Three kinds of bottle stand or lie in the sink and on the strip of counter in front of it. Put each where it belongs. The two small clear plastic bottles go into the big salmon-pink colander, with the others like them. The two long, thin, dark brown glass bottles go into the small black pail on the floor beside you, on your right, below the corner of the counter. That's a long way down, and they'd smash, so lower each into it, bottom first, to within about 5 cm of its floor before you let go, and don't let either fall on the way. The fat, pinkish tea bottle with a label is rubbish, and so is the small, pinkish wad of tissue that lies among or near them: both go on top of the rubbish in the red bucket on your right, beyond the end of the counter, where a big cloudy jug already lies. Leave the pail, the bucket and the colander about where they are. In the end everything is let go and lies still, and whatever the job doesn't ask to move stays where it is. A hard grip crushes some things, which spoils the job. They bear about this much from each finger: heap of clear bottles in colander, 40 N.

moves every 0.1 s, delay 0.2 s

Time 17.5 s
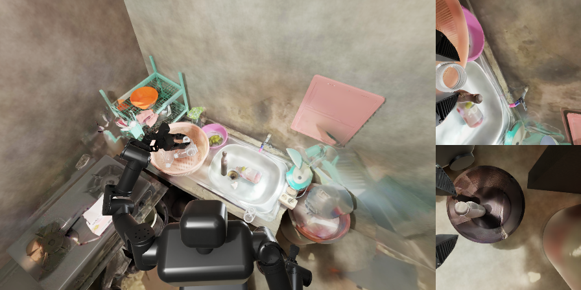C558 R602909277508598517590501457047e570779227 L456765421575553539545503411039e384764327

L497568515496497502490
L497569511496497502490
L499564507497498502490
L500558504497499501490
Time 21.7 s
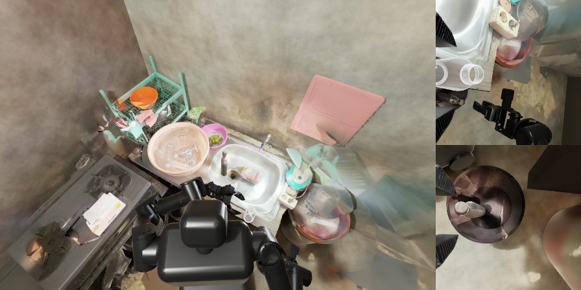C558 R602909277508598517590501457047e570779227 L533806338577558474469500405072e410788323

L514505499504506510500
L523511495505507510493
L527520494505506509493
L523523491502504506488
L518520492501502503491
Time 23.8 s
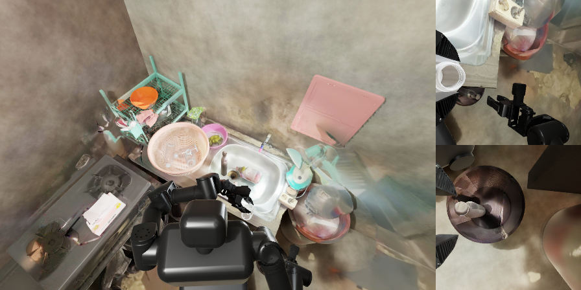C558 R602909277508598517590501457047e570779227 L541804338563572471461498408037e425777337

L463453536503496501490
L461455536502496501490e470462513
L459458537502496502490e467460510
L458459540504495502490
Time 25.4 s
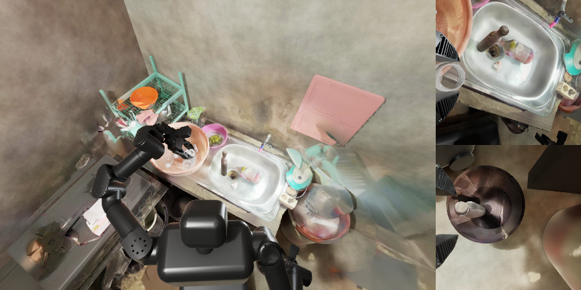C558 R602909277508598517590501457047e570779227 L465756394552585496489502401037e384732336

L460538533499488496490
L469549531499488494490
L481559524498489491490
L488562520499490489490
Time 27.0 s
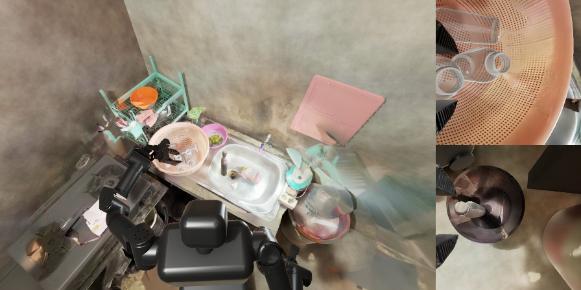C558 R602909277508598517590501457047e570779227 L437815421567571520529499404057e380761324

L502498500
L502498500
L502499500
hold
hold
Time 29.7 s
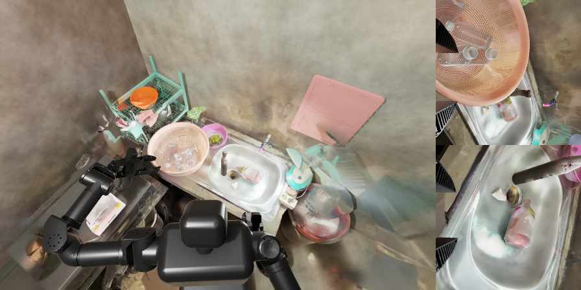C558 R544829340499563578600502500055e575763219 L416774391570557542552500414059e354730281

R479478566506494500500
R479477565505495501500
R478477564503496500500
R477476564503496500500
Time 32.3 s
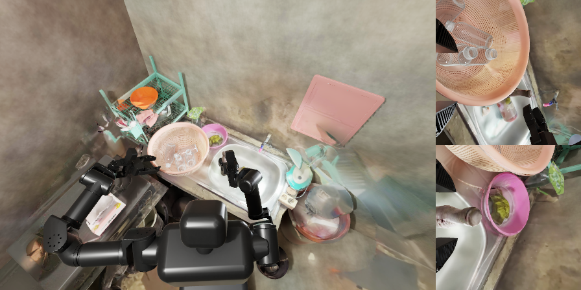C558 R511804415485558580598501518055e552800309 L416774391570557542552500414059e354730281

R495519523500499500494e520489514
R499517520500499499494
R498510511500499499470
R500504504500500499472
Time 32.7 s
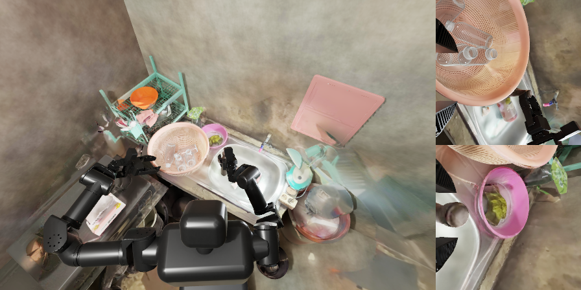C558 R509812426484557580598500520053e561796314 L416774391570557542552500414059e354730281

R500501501500500500480
R500500500500500500492e504498501
R500500500500500500492
R499500500500500500493
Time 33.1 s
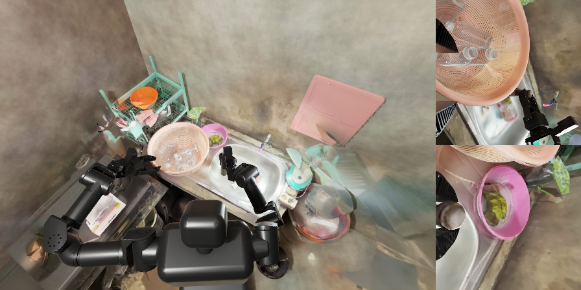C558 R509813428484557580598499520031e561795315 L416774391570557542552500414059e354730281

hold
hold
hold
hold
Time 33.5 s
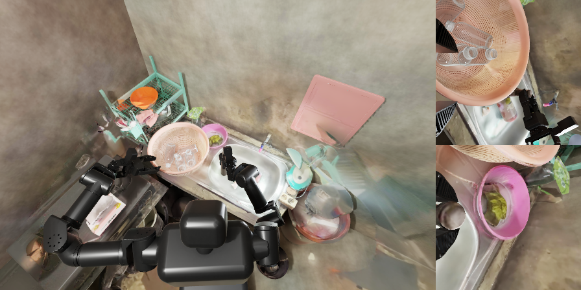C558 R509813428484557580598499520031e562795315 L416774391570557542552500414059e354730281

R505484494501499501504
R509468488502497502500
R522451481506495502500
R530446472508493502500
R536447467508493501500
R537448464508492501500
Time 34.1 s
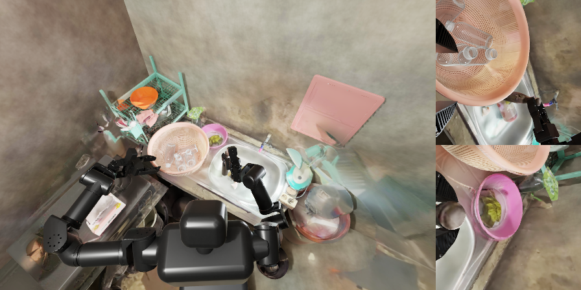C558 R514801420476554581596501527031e569794312 L416774391570557542552500414059e354730281

R539451463508492502500e558476466
R541454462508493501500e559470458
R541458460507492500500
R540459459506492501500
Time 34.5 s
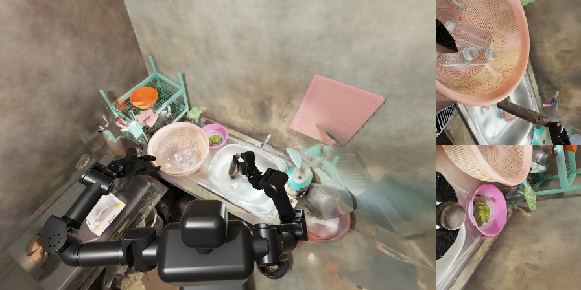C558 R526783407465546581592502538031e586789303 L416774391570557542552500414059e354730281

R541463460505494501500
R541467460505494501500
R540475459503495500500e505489448
R541481459501497499500e501489449
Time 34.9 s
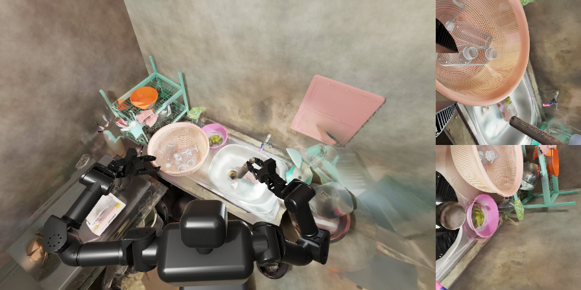C558 R542767390453539579586502551031e601780283 L416774391570557542552500414059e354730281

R541494455497499497500
R543505451494501495500
R543512449490503493500
R544516449487506491500e492469444
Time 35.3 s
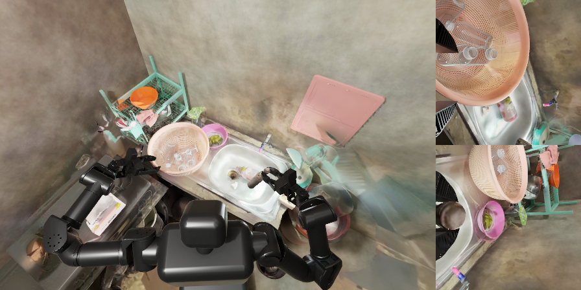C558 R560761369447542574582502557031e601775260 L416774391570557542552500414059e354730281

R545508449487507490500e494459446
R547502447486507490500
R548499448484507490500
R548499449481507489500
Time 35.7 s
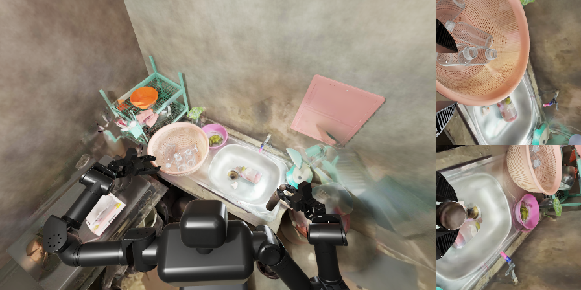C558 R578766348458560568586502552031e598763239 L416774391570557542552500414059e354730281

R543505454479506489500e493434470
R537512459477505489500e493433478
R533520463476504489500
R529523468476503489500
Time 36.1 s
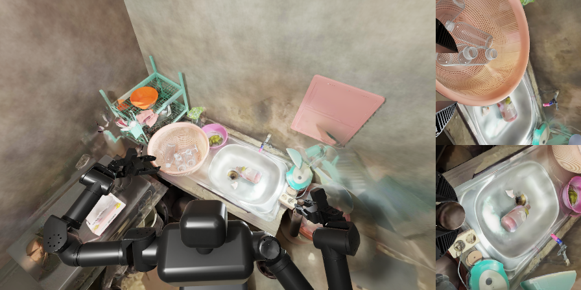C558 R597767328475582551590501544031e596742226 L416774391570557542552500414059e354730281

R527525470476503490500
R528525470476503491500
R538517465479504493500e498451512
R547509460483504495500e490454506
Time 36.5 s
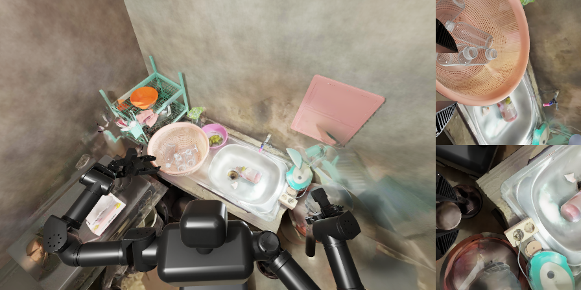C558 R610777315492597521592500538032e597720227 L416774391570557542552500414059e354730281

R551511457494508498500
R545518459505511503500
R526541469508513504500
R508561481508513503500
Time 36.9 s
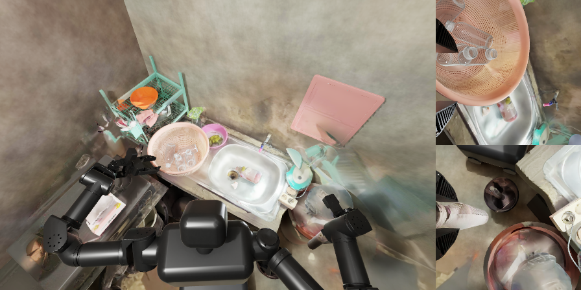C558 R627781302498600505594500534032e594707228 L416774391570557542552500414059e354730281

R491569491506510503500
R488568494505509502500
R483568497503508502500
R482568497502508502500e495547496
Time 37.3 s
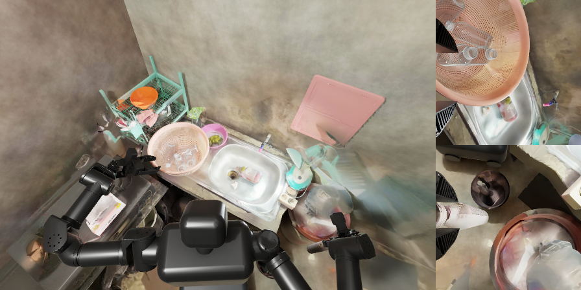C558 R634802293498599516599499516031e589720220 L416774391570557542552500414059e354730281

R482568499502507502500e494548498
R481568501502507502500
R481567501502507501500
R480566501502507501500
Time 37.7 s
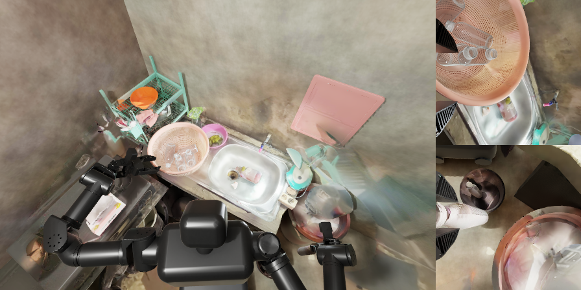C558 R628834291499598520600500504031e587740218 L416774391570557542552500414059e354730281

R482557501501505501500
R485549501500504501500
R492527502
R496508502
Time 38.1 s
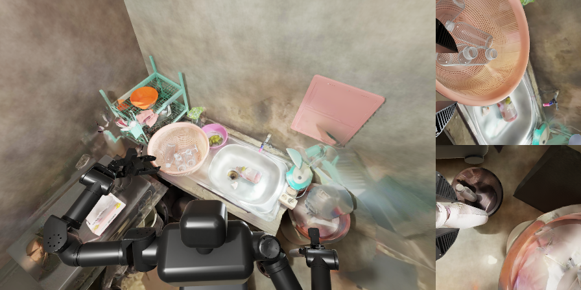C558 R621859290501598521600500495031e584754219 L416774391570557542552500414059e354730281

R500500502
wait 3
R495514501501502500500
R489529501501505500500
R481548500500507501500
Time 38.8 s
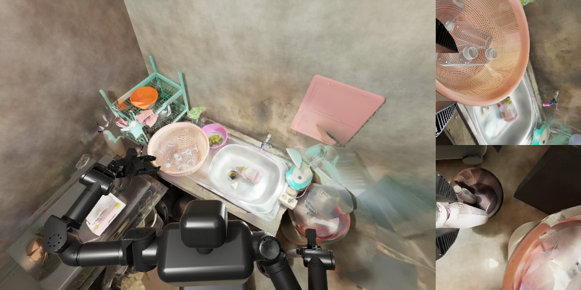C558 R620865291501598521600500493031e582759221 L416774391570557542552500414059e354730281

R480559501500508501500
R478564501500508502500
R479565501500507501500
R481566501500507501500
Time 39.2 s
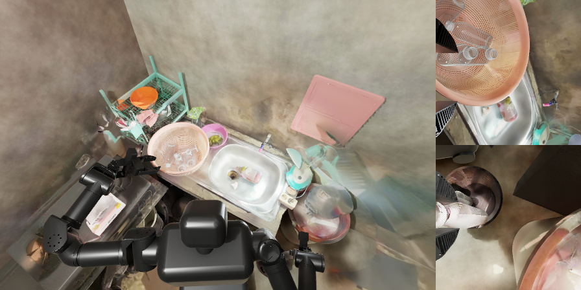C558 R614885290504598522599500483031e577771225 L416774391570557542552500414059e354730281

R482566500500506501500
R486564500500505501500
R487563500499505501500e497530540
R490555500499504501500e501526542
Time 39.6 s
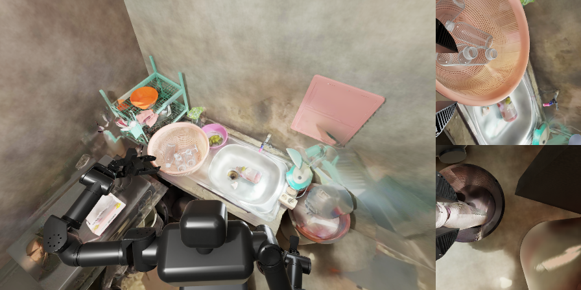C558 R607911290506597522597500474031e570786236 L416774391570557542552500414059e354730281

R494548499
R498538499499501500500
R498531499
R499524500
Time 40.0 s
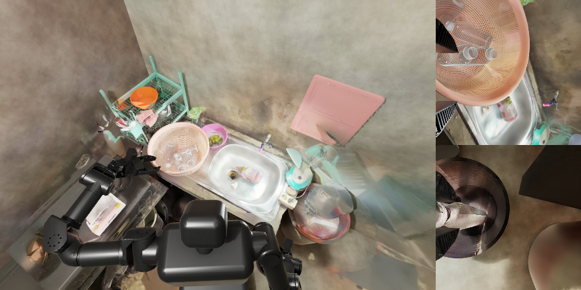C558 R604933290506598521595501470031e569797253 L416774391570557542552500414059e354730281

R500519499
R502509499
R501502499
R502500498
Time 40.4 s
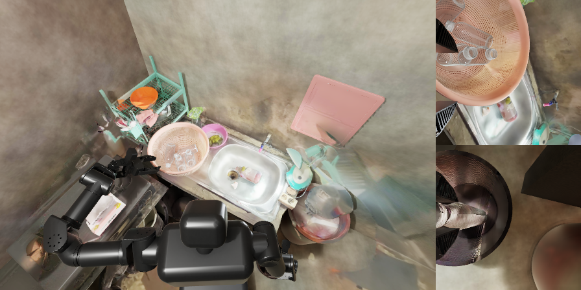C558 R603942290506597521595501470031e569802271 L416774391570557542552500414059e354730281

R503499499
R503499501
hold
hold
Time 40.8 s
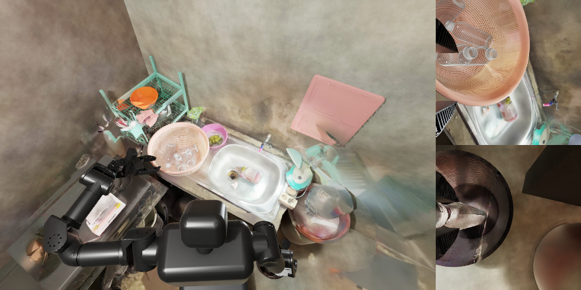C558 R603943291506598521595501469031e569802276 L416774391570557542552500414059e354730281

hold
hold
hold
hold
